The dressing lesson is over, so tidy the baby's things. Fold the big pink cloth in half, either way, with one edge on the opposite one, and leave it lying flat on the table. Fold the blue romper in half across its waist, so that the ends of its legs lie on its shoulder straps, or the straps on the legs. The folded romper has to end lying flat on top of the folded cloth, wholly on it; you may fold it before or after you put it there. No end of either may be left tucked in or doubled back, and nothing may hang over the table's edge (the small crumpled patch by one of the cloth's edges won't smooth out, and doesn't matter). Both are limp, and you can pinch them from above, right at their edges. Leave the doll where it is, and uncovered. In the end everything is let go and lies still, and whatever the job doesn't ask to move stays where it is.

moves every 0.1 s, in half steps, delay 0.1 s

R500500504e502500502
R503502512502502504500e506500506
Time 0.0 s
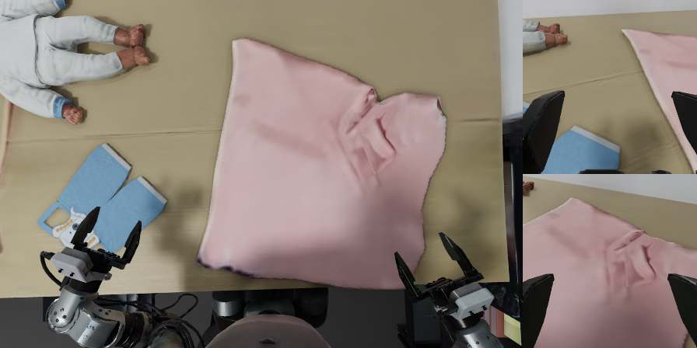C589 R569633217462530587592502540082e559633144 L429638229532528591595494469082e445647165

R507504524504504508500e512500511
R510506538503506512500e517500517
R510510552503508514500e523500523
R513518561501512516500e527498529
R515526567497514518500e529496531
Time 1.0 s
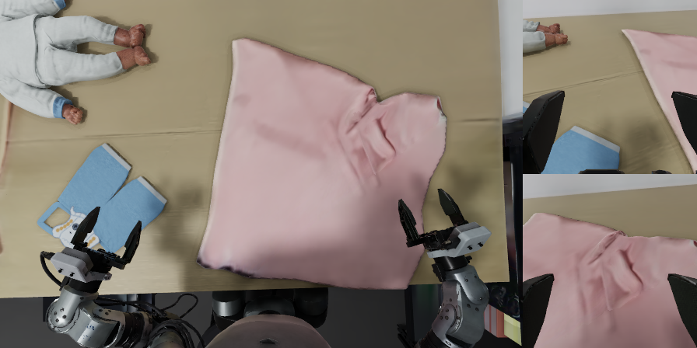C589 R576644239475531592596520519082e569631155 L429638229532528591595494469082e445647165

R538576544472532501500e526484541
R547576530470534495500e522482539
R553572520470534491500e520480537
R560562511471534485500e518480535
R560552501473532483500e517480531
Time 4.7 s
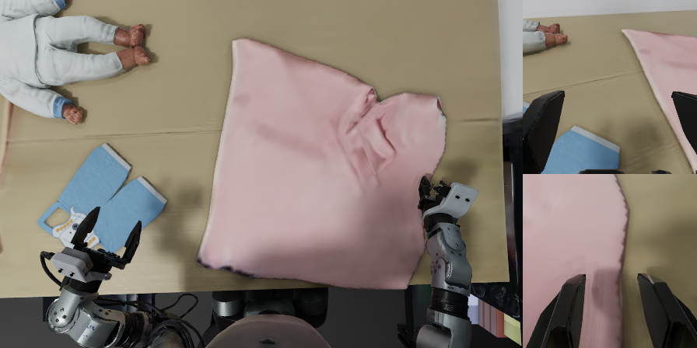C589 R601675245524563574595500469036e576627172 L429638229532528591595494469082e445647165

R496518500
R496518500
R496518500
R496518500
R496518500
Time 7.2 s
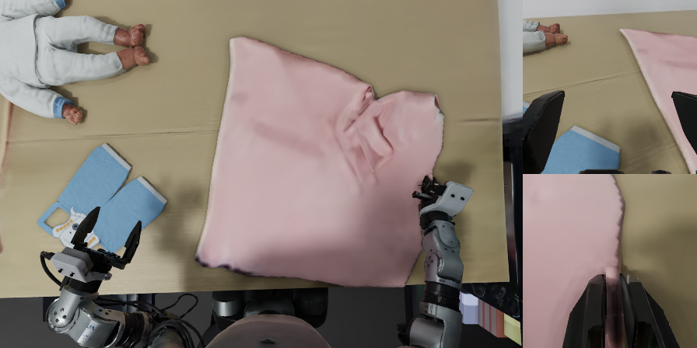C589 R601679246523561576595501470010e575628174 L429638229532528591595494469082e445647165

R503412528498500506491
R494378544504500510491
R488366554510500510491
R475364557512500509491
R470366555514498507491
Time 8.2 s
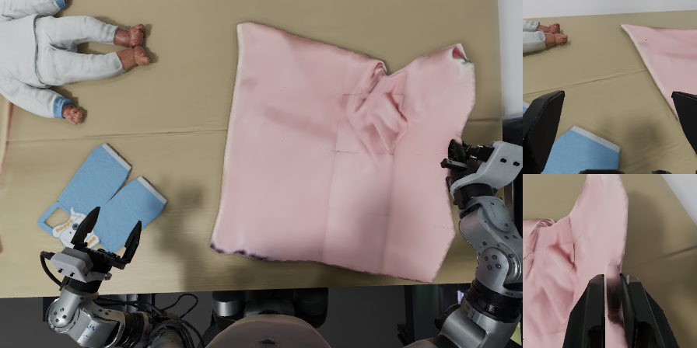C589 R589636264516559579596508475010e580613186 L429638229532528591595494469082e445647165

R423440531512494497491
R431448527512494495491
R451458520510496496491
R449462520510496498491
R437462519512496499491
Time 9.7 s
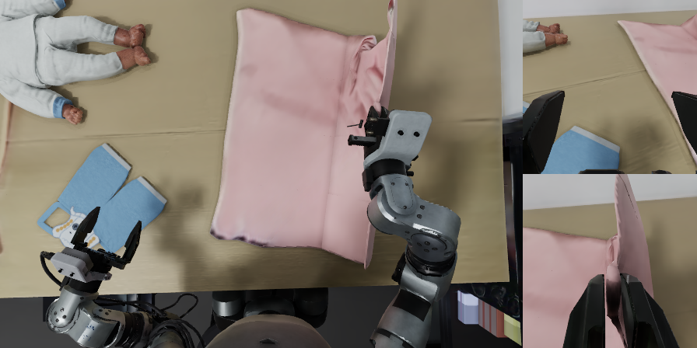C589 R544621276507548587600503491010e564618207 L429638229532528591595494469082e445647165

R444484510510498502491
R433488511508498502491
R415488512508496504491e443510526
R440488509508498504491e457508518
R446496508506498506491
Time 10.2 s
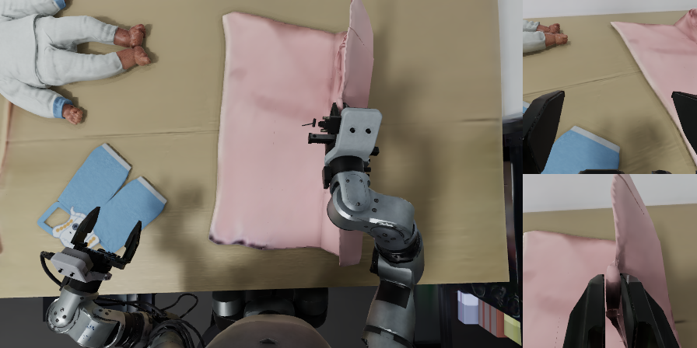C589 R529622277503547588600503495010e555620212 L429638229532528591595494469082e445647165

R436502507504498506491
R418506508504496508491
R440502507504498506491
R444508506502498506491
R436514505502496508491
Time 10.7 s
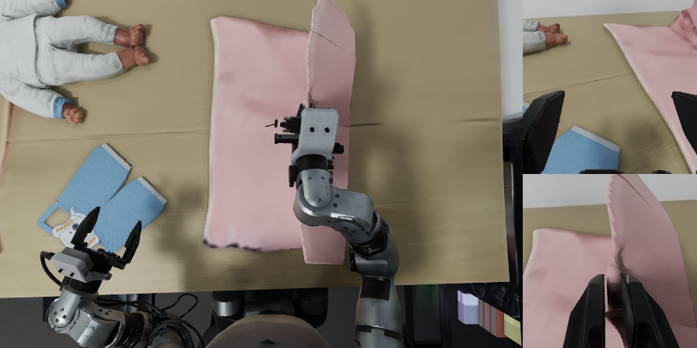C589 R517626278500548588600505497010e546623214 L429638229532528591595494469082e445647165

R420520504502496508491
R444510506502498506491
R448512506502498506491
R444520506502498506491
R428528503502496508491
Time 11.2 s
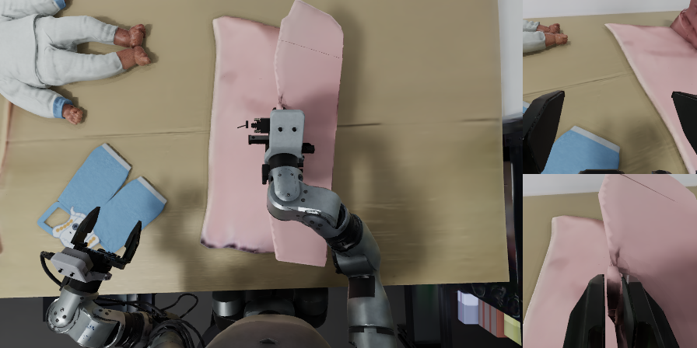C589 R504634278496551586600508500010e539624214 L429638229532528591595494469082e445647165

R450516504
R454520504502498504491
R450530502500496504491
R440542499498496506491
R456526500
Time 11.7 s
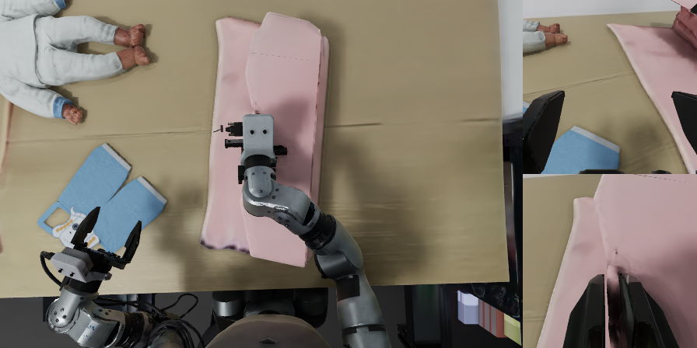C589 R493644277492555583599511503010e532626212 L429638229532528591595494469082e445647165

R464532500502498504491
R464542500500498504491
R456554496498498504491
R466534498
R472534501502498504491
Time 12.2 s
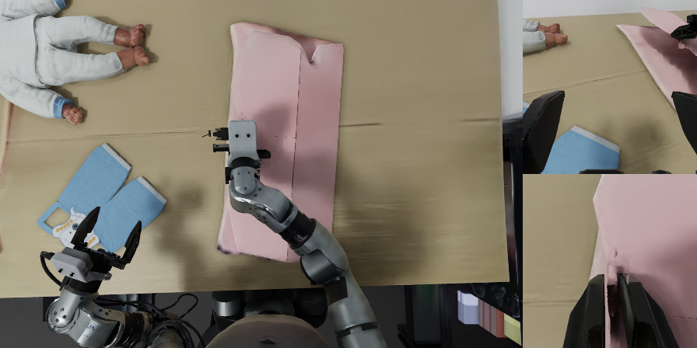C589 R485657275490560580599513503010e526628210 L429638229532528591595494469082e445647165

R474536499502496504491
R476538499502496504491
R476528499502496502491
R480520501
R482512501504498502491
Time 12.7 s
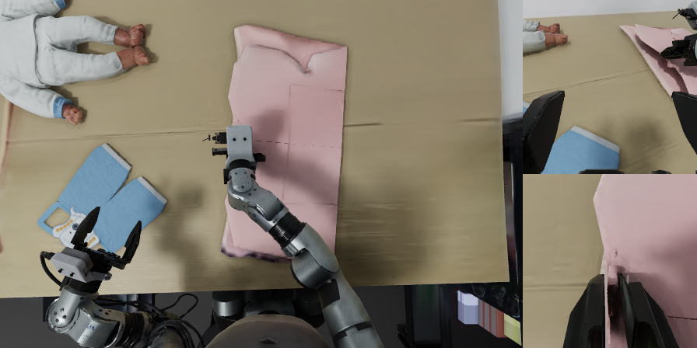C589 R483669274488563576599514504010e522628208 L429638229532528591595494469082e445647165

R484502505506498502491
R482498503506496502491
R482498503506496502491
R482498501504496502491
R482500499504496502491
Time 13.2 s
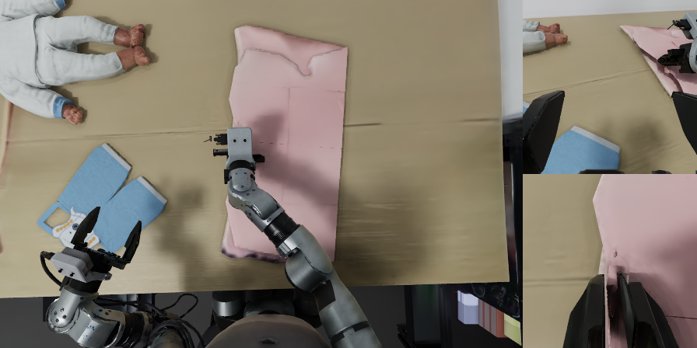C589 R483673274488564576599514503010e519627208 L429638229532528591595494469082e445647165

R482500499504496504491
R482498499504496504491
R482494499
R482490499
R482488499
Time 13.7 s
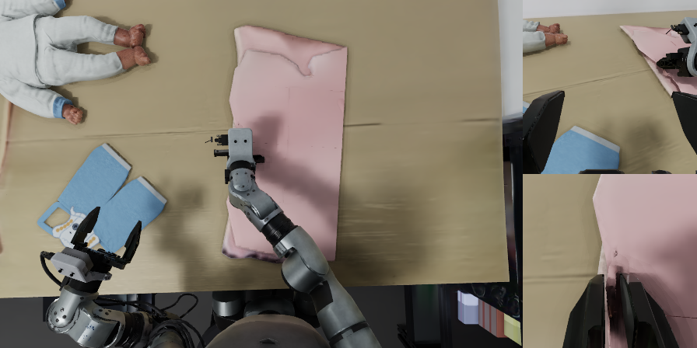C589 R483675274488564576599515503010e518627208 L429638229532528591595494469082e445647165

R482488501
R482488501
R484488501
R488488501
R490490502
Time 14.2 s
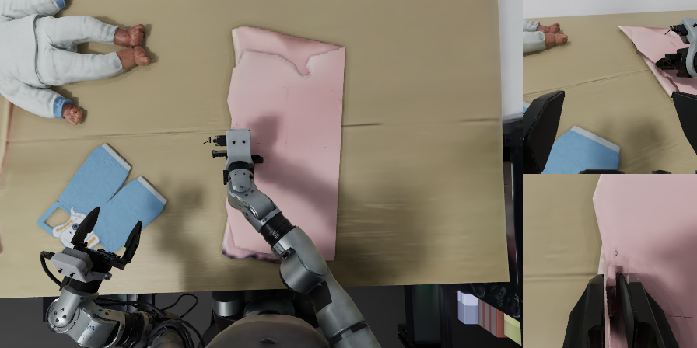C589 R481675273487563576599516504010e517626207 L429638229532528591595494469082e445647165

R494492502
R500496502
hold
hold
hold
R502498502500500498521
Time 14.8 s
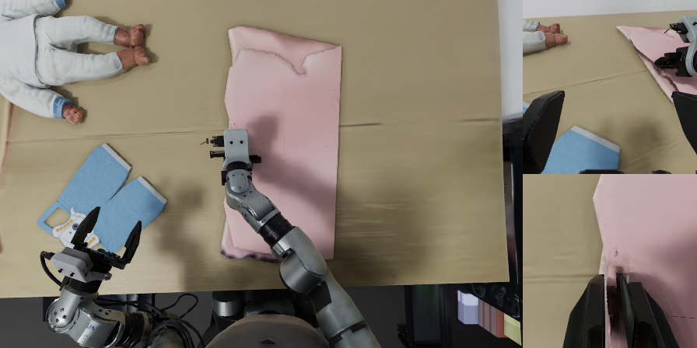C589 R480674273486562577599516505010e517626207 L429638229532528591595494469082e445647165

R502500502500500498521
R502502500498500498515
R504504498
hold
hold
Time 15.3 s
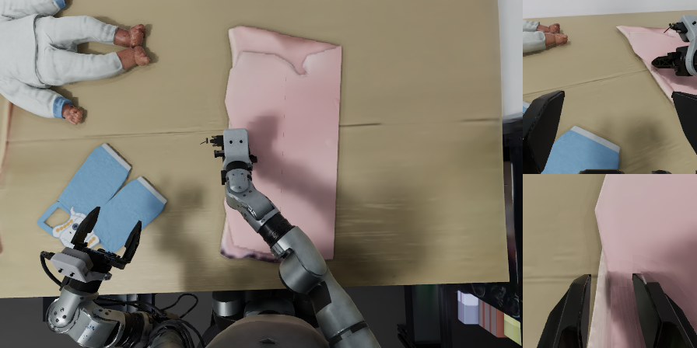C589 R480673274486563577599515506029e517626208 L429638229532528591595494469082e445647165

hold
R502462500
R502418500
R492428498
R484462491
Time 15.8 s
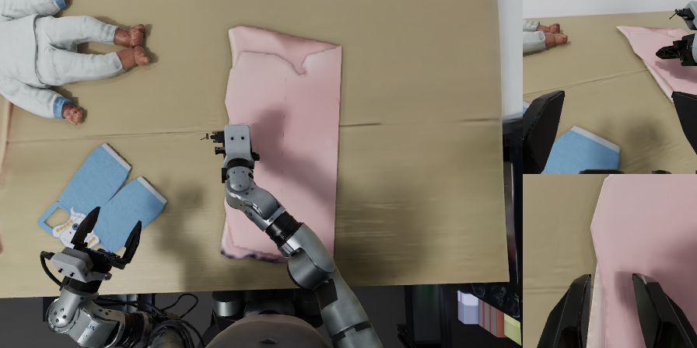C589 R481666275488562577599514504029e521627209 L429638229532528591595494469082e445647165

R496492496
R498496498
hold
hold
R516502509500506504500e506502500
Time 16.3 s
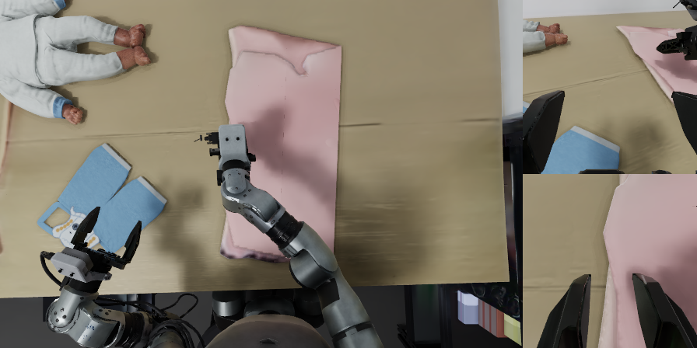C589 R480663274486563577599515506029e522627209 L429638229532528591595494469082e445647165

R559506533500518508500e522504505
R621508561499534514500e546504512
R687504582501550518500e567504515
R744496585505564522500e586500512
R785480575511572525500e596496506
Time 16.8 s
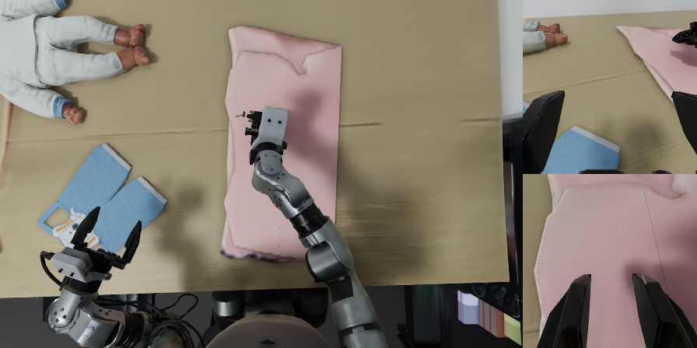C589 R505664285500562578596522483029e531628211 L429638229532528591595494469082e445647165

R806458552521574523500e600490498
R699466525515548515500e564492497
R696454505522546511500e560490491
R717436490526548509500e569484485
R753418473532556505500e579478479
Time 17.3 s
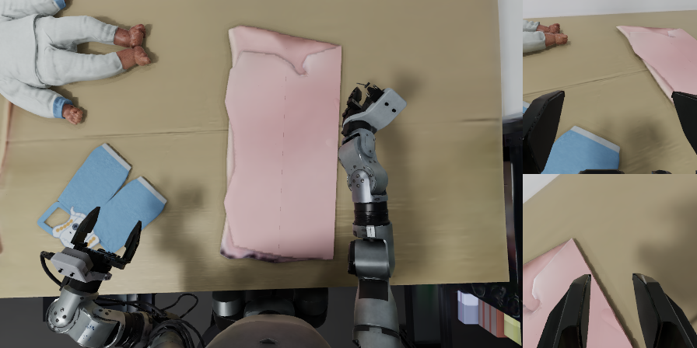C589 R560658293529554579576537446029e548626211 L429638229532528591595494469082e445647165

R698422467530542505500e559480481
R623446473522526503500e537488488
R559472487510512500500e516494495
R524488495504506498500
R512494497
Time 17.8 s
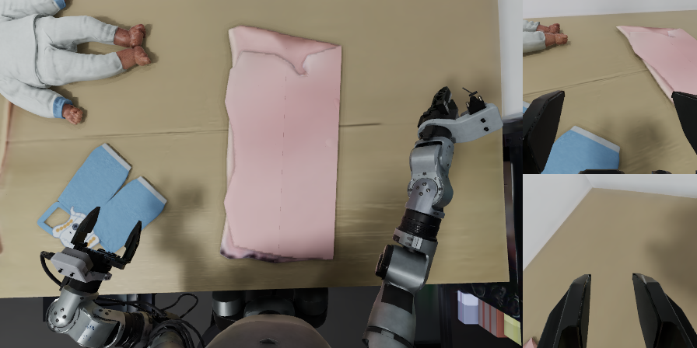C589 R592646288547544577560549436029e559623208 L429638229532528591595494469082e445647165

R508492498
R506492500
R508492500
R506494500
R504496500
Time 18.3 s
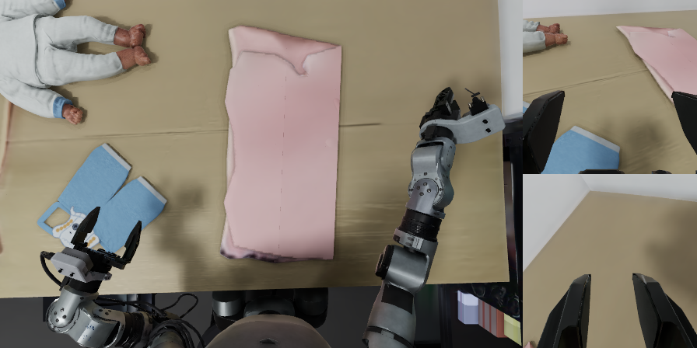C589 R593646288548543576559549436029e559623208 L429638229532528591595494469082e445647165

R502494500
R500496500
R500496502
hold
hold
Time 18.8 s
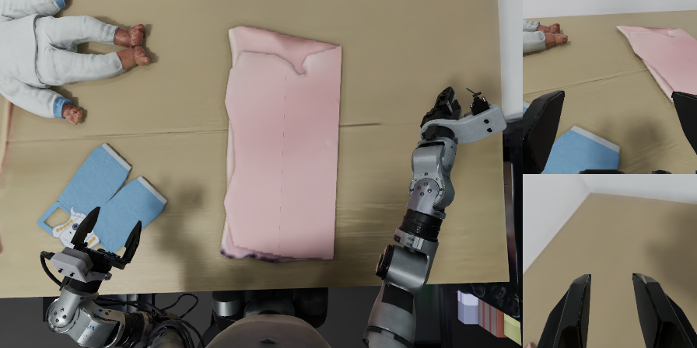C589 R593645288548542577559549436029e559623208 L429638229532528591595494469082e445647165

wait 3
L500500502e500500500
L498500508500498498500e500500504
L495500516502498496500e498500508
L493500526504496494500e495500512
L493500534504494492500e495498514
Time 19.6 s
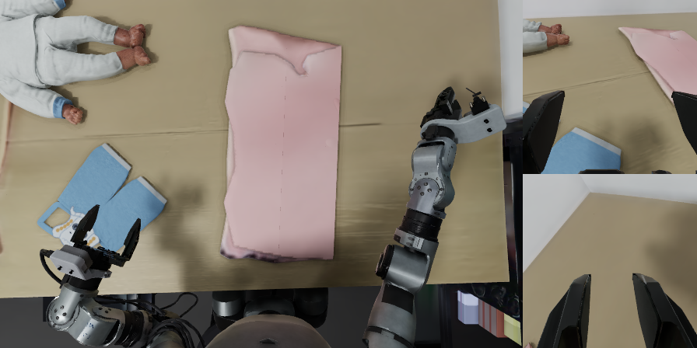C589 R593646288548543577559548436029e559623208 L429639231531527591595493470082e444647166

L492502542504494490500e493498518
L490502548505492488500e493498522
L490506554503490488500e493496526
L489506558503488486500e491496528
L489510562501488486500e491494530
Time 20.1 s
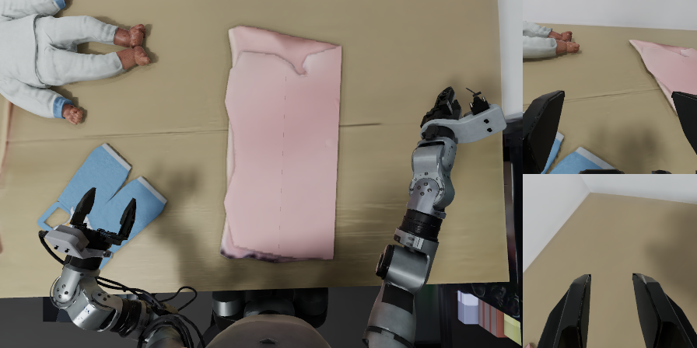C589 R593646288548543577559548436029e559623208 L426639241525523594596486477082e443647171

L489514566499486484500e491492532
L489518568497484484500e491492534
L489522568493482484500e491490534
L489524566491480484500e490488536
L489528564487478483500e490486536
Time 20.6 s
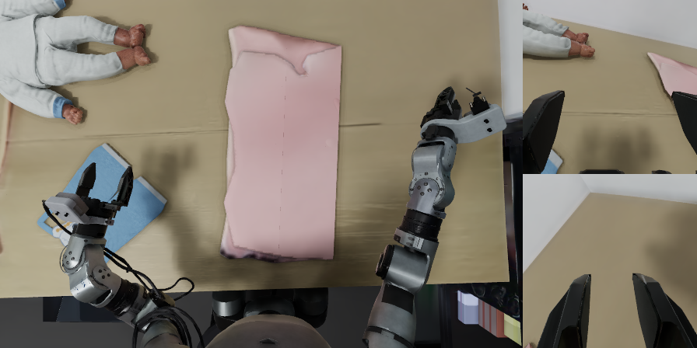C589 R593645288548542577559548436029e559623208 L422644255515524596596474491082e441645178

L491534558483476485500e492486536
L490538554481476487500e490484536
L490542548476476489500e492482536
L486544539474474491500e492480536
L485546531472472493500e493480534
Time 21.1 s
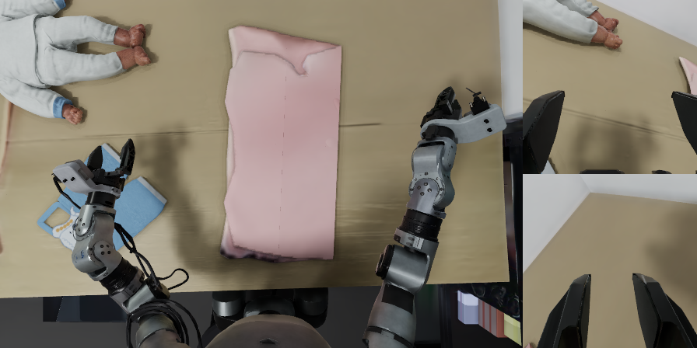C589 R593645288548542577559548436029e559623208 L419653266499538592593466515082e439642185

L483546523470472495500e493480532
L481544515470472497500e493478532
L480542505468472499500e495478530
L478538497468472501500e495478528
L476532491468472503500e495478526
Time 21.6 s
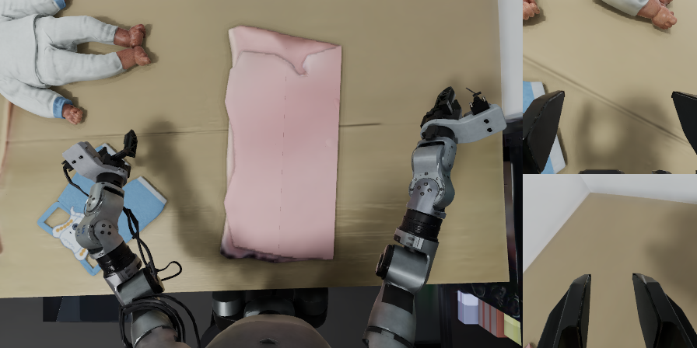C589 R593645288548542577559548436029e559623208 L415665269481560578586471543082e438637192

L475528485468472505500e495478524
L475524481470474505500e497478522
L475518477472476505500e497480520
L477512477476478505500e497482516
L479506477478480505500e497484514
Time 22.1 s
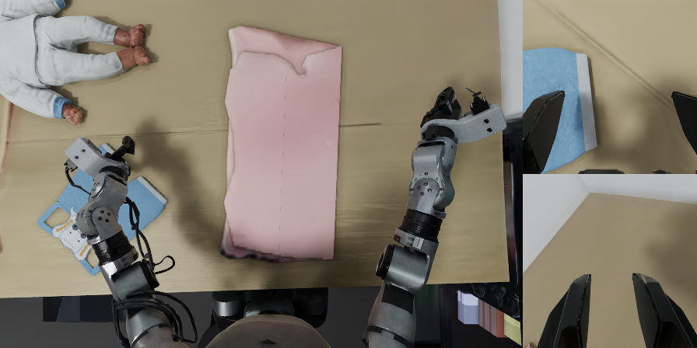C589 R593645288548542577559548436029e559623208 L409672263465576555576488564082e437633197

L481502481482482505500e497484514
L485498485486486505500e497486512
L488494491492490504500e498490508
L492492498496494502500e500492506
L496488504e500494506
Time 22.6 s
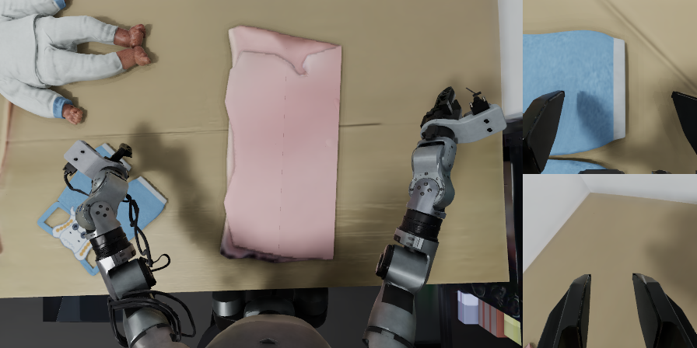C589 R593645288548542577559548436029e559623208 L406675258457582539568501573082e436631198

L498486508
L498486508
L500486510
L498486510
L500490508
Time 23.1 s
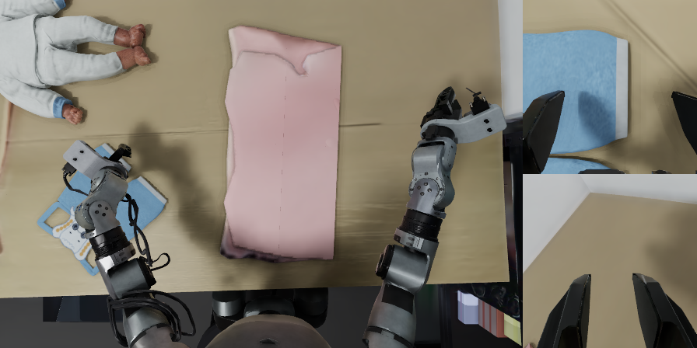C589 R593645288548542577559548436029e559623208 L405674258457582538568501574082e437631199

L500494504
hold
hold
L502502504502500500460
L504508504502500500460
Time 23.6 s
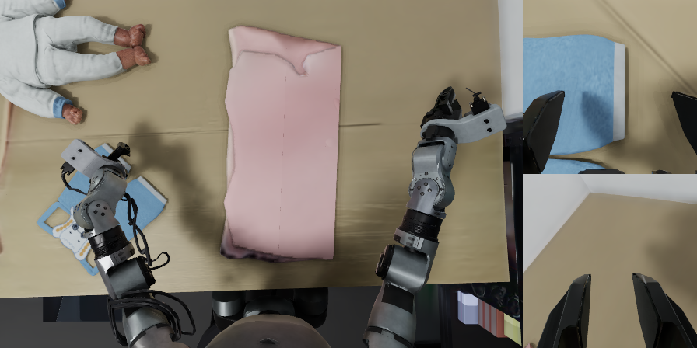C589 R593645288548542577559548436029e559623208 L405673258457581539567501574075e437630199

L506512506500500500468
L506516504498500500487
L506518502
L506518502
L504518502
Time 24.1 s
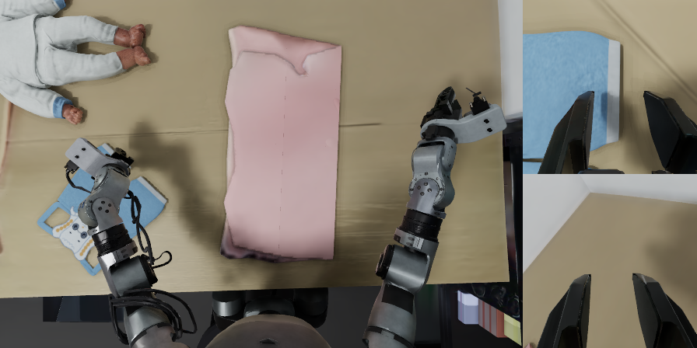C589 R593645288548542577559548436029e559623208 L406675259457581539567500574037e437630200

L502518500
L500516500
L502516500
L502518498
L502516500
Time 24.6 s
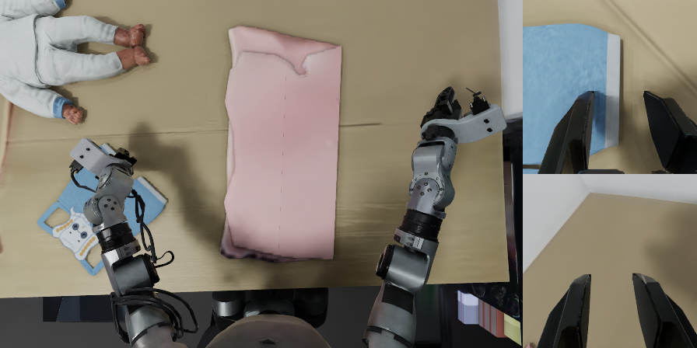C589 R593645288548542577559548436029e559623208 L407678260457581539567499574037e438631201

L500516498
L500518498
L502518498
L500500500500500500500
L500500500
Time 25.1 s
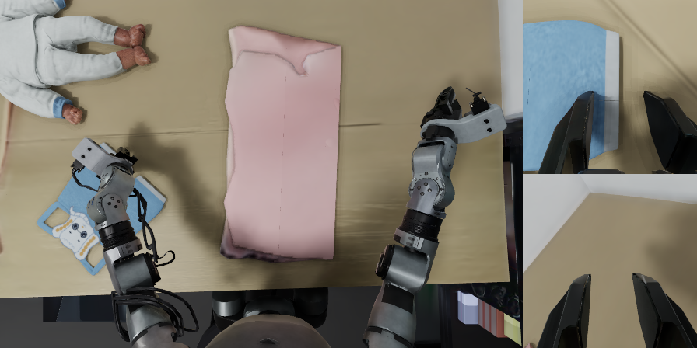C589 R593645288548542577559548436029e559623208 L406680260456581540566499575037e439631201

hold
hold
L500504498500500500463
L500504498500500500463
L502504498500500500478
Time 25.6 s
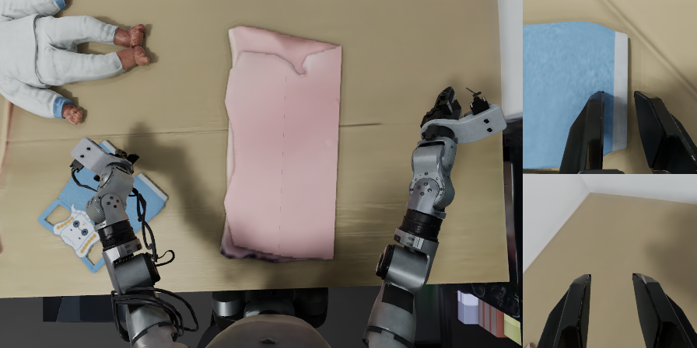C589 R593645288548542577559548436029e559623208 L406679261456580540567499575016e439631201

L502506496498500500492
L502504498498500500493
L502504498498500500493
hold
hold
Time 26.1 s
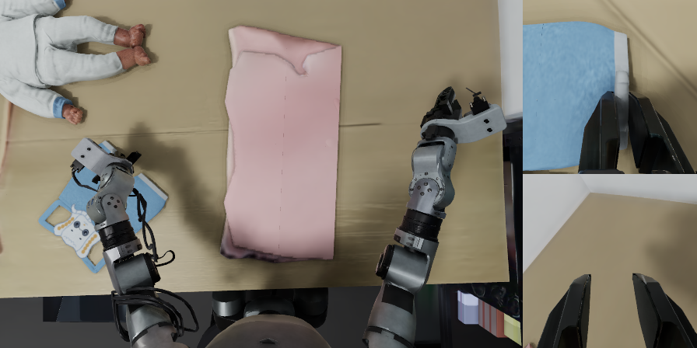C589 R593645288548542577559548436029e559623208 L406680260456581540566499575009e439631201

hold
hold
L521462517502502502493
L541424534502504504493
L562398555508510502493
L569392561510512504493
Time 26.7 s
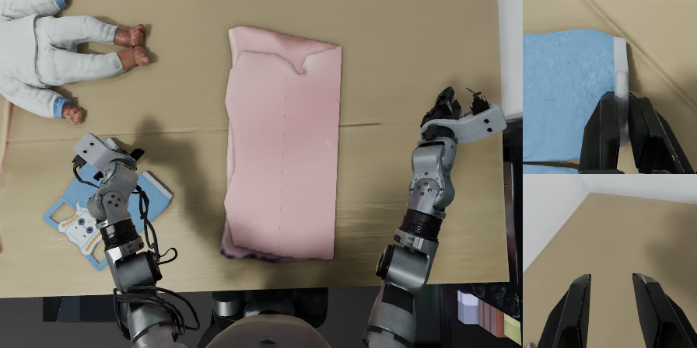C589 R593645288548542577559548436029e559623208 L411673263456580540568501573009e440630203

L568418551508514502493
L562438545508514502493
L558450541508514502493
L541464528506510502493
L545470528506510500493
